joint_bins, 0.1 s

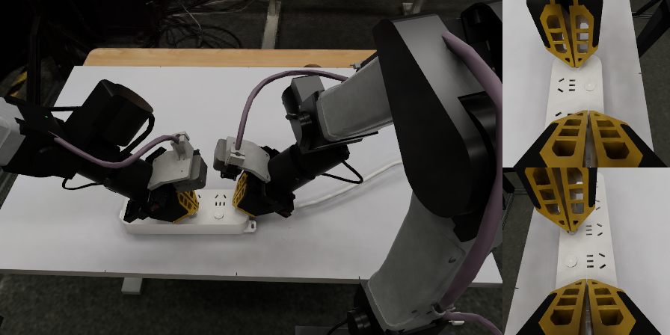R joints 17 91 38 -24 -43 -69, 220 -121 61, -5 71 -71, 100 4 -3, 0. L joints -51 101 49 -2 25 30, 202 -45 70, 2 -68 -73, -100 -2 -1, 0. Camera -135 -168 588, 63 5 -78, 4 -100 -3

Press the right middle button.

128 128 128 128 128 128 0 128 130 129 123 125 128 0
